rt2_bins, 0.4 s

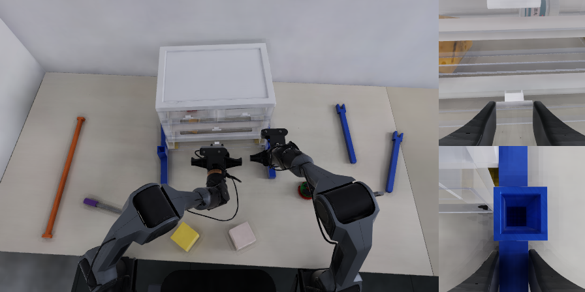R 388 -166 21, 34 4 -94, 9 -100 -1, 22. L 402 22 53, 89 4 -46, 5 -100 1, 29. Camera 10 -6 937, 41 2 -91, 5 -100 0

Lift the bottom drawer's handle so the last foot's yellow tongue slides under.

0 128 127 128 128 128 128 255 126 129 120 128 129 127 255
